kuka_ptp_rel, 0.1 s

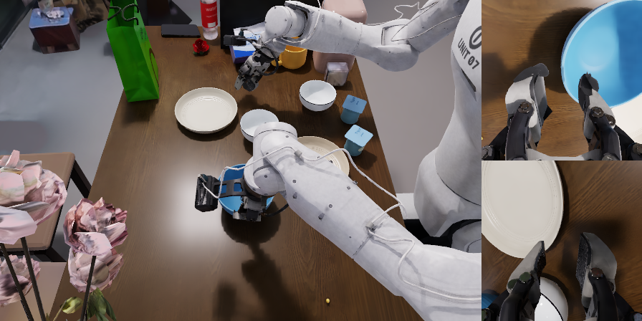R joints -68 -66 94 -87 -45 42 65, 505 -374 74, 51 5 -86, -64 -64 -42, 32. L joints 30 -67 -28 -80 23 45 -70, 488 84 108, 21 -16 -97, -1 -99 16, 30. Camera 492 497 819, 1 -61 -79, -100 -2 0

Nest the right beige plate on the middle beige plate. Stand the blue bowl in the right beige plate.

R: PTP_REL {A1 0.50, A2 -0.34, A3 0.22, A4 0.86, A5 0.02, A6 -0.09, A7 -0.62}
R: GRIP(31.6)
L: GRIP(30.4)
